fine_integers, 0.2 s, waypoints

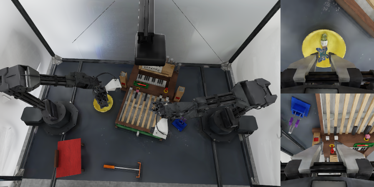R 15 -123 207, 34 -8 -94, 24 97 0, 27. L 104 224 80, 0 -1 -100, -92 -39 0, 24. Camera -283 6 998, 43 0 -90, 4 -100 2
1536,-12348,20679,3416,27617,-577,2661,10384,22393,7988,26147,-17245,170,2367

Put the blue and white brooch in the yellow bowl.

1541,-12353,20637,3331,27627,-597,2670,10261,22436,7522,26180,-17326,-13,0
